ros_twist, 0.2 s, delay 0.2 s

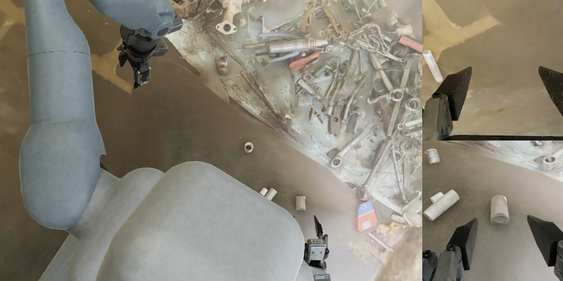R 212 -189 49, 71 46 -53, 54 -84 0, 55. L 284 397 152, -31 17 -94, -46 -89 0, 69. Camera 55 8 1467, 15 9 -99, 52 -85 0

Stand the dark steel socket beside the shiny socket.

right_twist: {linear: {x: 0.029, y: 0.019, z: -0.053}, angular: {x: -0.27, y: 0.45, z: -0.04}}
right_gripper: {position: 0.049}
left_twist: {linear: {x: 0.000, y: 0.000, z: 0.000}, angular: {x: 0.00, y: 0.00, z: 0.00}}
left_gripper: {position: 0.070}
